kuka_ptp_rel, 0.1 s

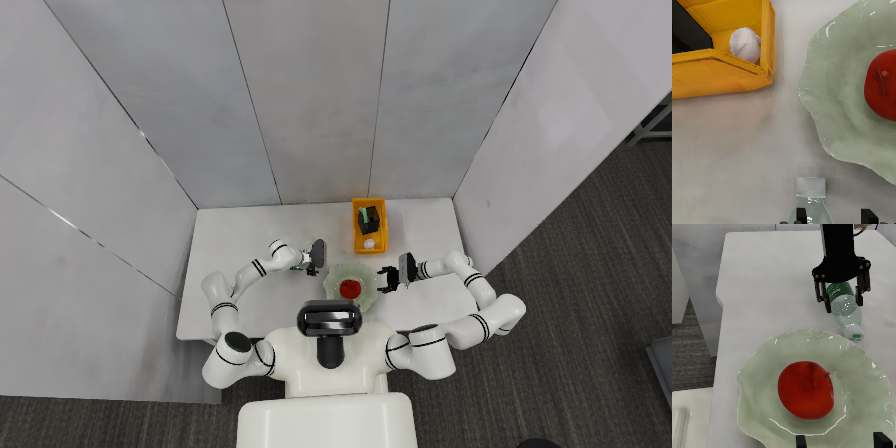R joints 19 68 -123 -80 -63 -59 90, 298 -191 136, 10 66 -74, 99 -9 4, 58. L joints -50 -100 124 79 126 69 -140, 390 57 89, 22 -28 -94, -97 5 -24, 48. Camera -120 -20 1400, 47 -1 -88, -4 -100 -1

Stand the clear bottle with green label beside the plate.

R: GRIP(58.8)
L: PTP_REL {A1 -0.36, A2 -0.58, A3 -0.38, A4 -0.61, A5 1.04, A6 0.77, A7 0.15}
L: GRIP(46.7)
